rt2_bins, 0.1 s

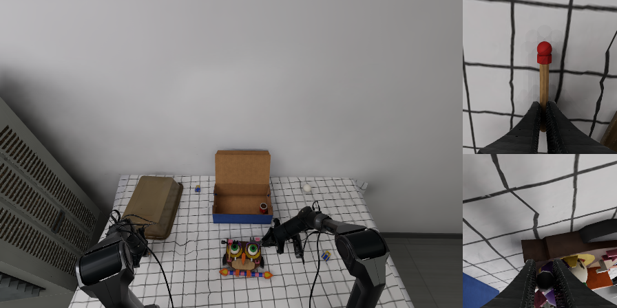R 280 -91 44, -10 63 -77, -98 5 18, 14. L 236 400 25, -1 -5 -100, 99 16 -2, 5. Camera -67 48 936, 69 1 -73, 1 -100 0

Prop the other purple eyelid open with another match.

0 128 128 128 128 128 128 234 129 119 135 134 126 116 255
